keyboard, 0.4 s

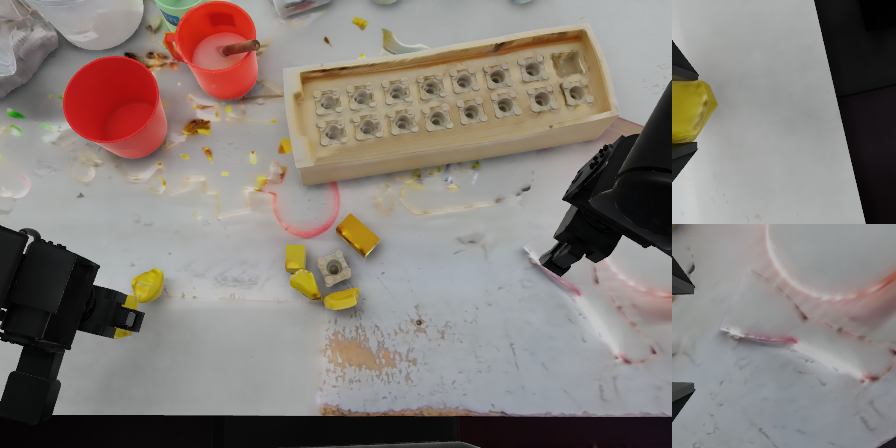R 287 723 174, 1 100 -1, -55 0 -83, 65. L -298 779 83, 1 100 -1, -97 1 23, 45. Camera 857, -1 97 26, 100 1 0

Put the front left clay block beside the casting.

L> d40 r2 w22 e8 x6
